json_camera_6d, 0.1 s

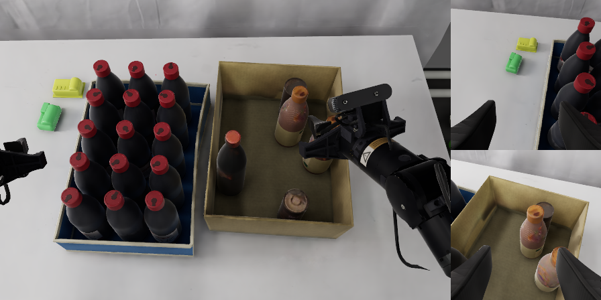R 171 -50 663, -26 -43 86, 95 -24 17, 53. L -347 -2 631, -13 -37 92, 99 -13 8, 54. Camera 865, 1 -46 -89
{"right": {"position": [0.171, -0.050, 0.663], "rotation": [-0.139, -0.870, -0.473, 0.955, -0.244, 0.169], "gripper": 0.053}, "left": {"position": [-0.347, -0.002, 0.631], "rotation": [-0.086, -0.920, -0.381, 0.988, -0.127, 0.083], "gripper": 0.054}}

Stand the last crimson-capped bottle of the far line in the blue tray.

{"right": {"position": [0.210, -0.025, 0.667], "rotation": [-0.117, -0.906, -0.406, 0.980, -0.172, 0.101], "gripper": 0.054}, "left": {"position": [-0.347, -0.003, 0.628], "rotation": [-0.081, -0.921, -0.382, 0.989, -0.122, 0.084], "gripper": 0.054}}
